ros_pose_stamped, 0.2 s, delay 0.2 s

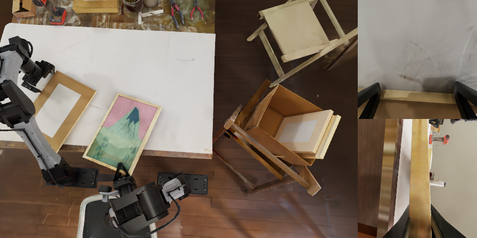R 50 17 70, 90 37 -25, 22 13 97, 20. L 416 425 17, -6 4 -100, 92 -40 -7, 98. Camera 20 -223 1039, 24 2 -97, 6 -100 -1
right_pose: {position: {x: 0.0501, y: 0.0173, z: 0.0697}, orientation: {x: 0.428, y: 0.664, z: 0.504, w: 0.349}}
right_gripper: {position: 0.0201}
left_pose: {position: {x: 0.4155, y: 0.4249, z: 0.0170}, orientation: {x: -0.836, y: -0.548, z: 0.014, w: 0.035}}
left_gripper: {position: 0.0978}

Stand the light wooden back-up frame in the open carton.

right_pose: {position: {x: 0.0512, y: 0.0166, z: 0.0689}, orientation: {x: 0.432, y: 0.663, z: 0.500, w: 0.351}}
right_gripper: {position: 0.0000}
left_pose: {position: {x: 0.4166, y: 0.4201, z: 0.0179}, orientation: {x: -0.836, y: -0.548, z: 0.014, w: 0.035}}
left_gripper: {position: 0.0982}
